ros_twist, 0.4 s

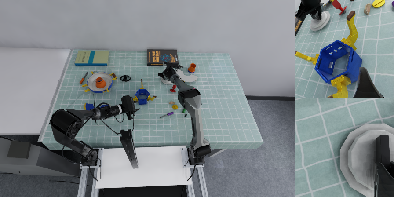R 554 -180 45, 48 -13 -87, -27 -96 0, 10. L 279 45 109, 49 -69 -53, -85 -23 -48, 37. Camera -194 -8 968, 52 -2 -85, -1 -100 2

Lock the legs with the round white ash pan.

right_twist: {linear: {x: -0.011, y: -0.005, z: 0.070}, angular: {x: 0.00, y: 0.00, z: 0.00}}
right_gripper: {position: 0.000}
left_twist: {linear: {x: 0.000, y: 0.000, z: 0.000}, angular: {x: 0.00, y: 0.00, z: 0.00}}
left_gripper: {position: 0.038}
